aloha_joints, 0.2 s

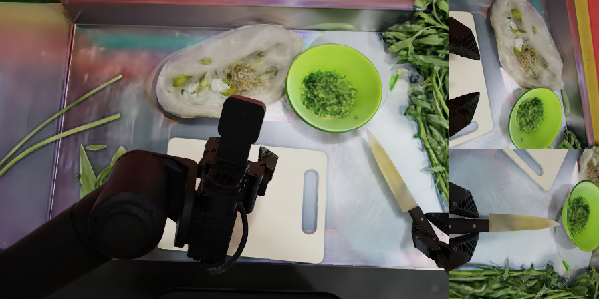R joints 45 -43 -6 -130 -29 35 5, 283 -276 49, 57 29 -77, 45 -89 0, 22. L joints -21 36 -45 -128 95 47 78, 379 44 159, 57 -16 -81, -26 -97 2, 47. Camera 172 71 890, 27 1 -96, 3 -100 0
[-0.362, 0.623, -0.788, -2.237, 1.666, 0.819, 1.366, 0.49, 0.793, -0.750, -0.110, -2.263, -0.514, 0.609, 0.085, 0.23]

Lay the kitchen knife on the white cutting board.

[-0.387, 0.694, -0.734, -2.258, 1.717, 0.846, 1.320, 0.54, 0.841, -0.749, -0.195, -2.403, -0.584, 0.713, 0.046, 0.00]
